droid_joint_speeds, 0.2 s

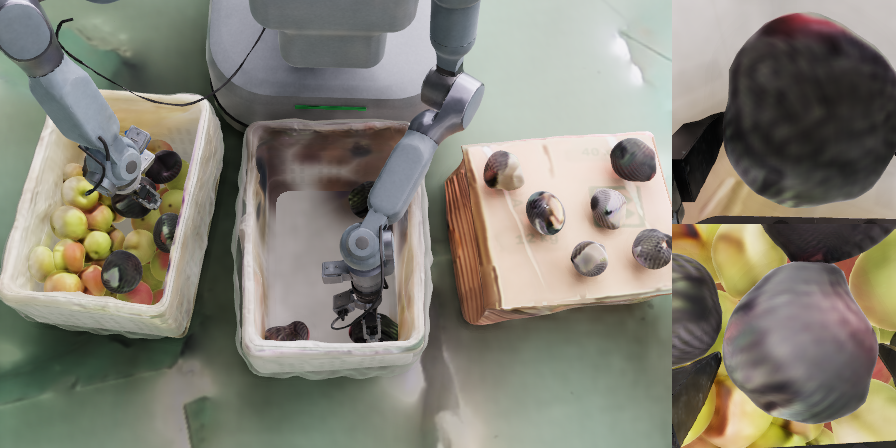R joints 43 32 -139 103 -25 12 -32, 244 -429 169, -13 -9 -99, 42 90 -14, 100. L joints 47 -85 2 -68 79 32 56, 517 108 56, 41 13 -90, -91 0 -42, 89. Camera 933 -4 1924, -34 1 -94, -2 100 2

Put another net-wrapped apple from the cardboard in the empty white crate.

[-0.10, 0.03, 0.04, -0.05, 0.00, -0.03, 0.05, 0.01, 0.00, -0.01, -0.01, 0.05, -0.02, -0.01, -0.06, 0.52]
